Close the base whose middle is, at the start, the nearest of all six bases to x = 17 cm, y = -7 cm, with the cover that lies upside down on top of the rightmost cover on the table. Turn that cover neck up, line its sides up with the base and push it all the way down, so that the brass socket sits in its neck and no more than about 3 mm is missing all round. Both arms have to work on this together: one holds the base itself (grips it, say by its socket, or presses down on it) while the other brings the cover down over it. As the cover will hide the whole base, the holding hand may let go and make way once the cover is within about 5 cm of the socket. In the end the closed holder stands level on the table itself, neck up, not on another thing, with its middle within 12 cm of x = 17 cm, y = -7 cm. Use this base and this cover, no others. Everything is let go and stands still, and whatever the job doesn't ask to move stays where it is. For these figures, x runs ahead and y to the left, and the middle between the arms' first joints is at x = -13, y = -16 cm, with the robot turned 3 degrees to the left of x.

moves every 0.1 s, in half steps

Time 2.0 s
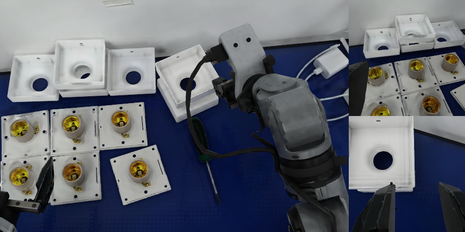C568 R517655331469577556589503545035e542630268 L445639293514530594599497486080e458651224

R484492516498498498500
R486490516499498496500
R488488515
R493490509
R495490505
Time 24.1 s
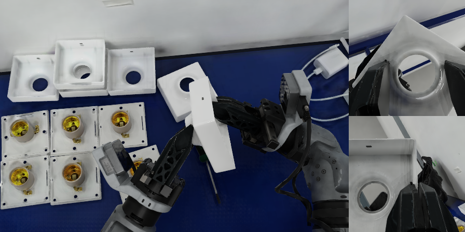C568 R508627307412456518495547588002e551643252 L504625298550452572484413453045e463653221

L506500501502502502460
R499500496 L506500499502502502460
R499500496 L506500499502502502460
L506500499
L506500499
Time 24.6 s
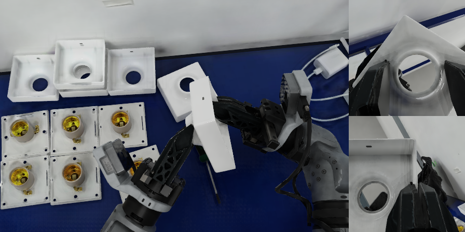C568 R508627307412456518495546588002e551643251 L504625298550452572484413453045e464653221

L504500499
hold
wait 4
R498500498500500500521
R498500498500500500521
R500500502500502500514
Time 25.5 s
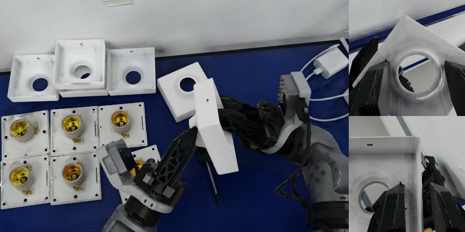C568 R508627306412456516493546589020e551644251 L505625298552452571484413453045e464653221

R501502506
R501502504
R501502504
hold
R510504499 L492502499500500502490
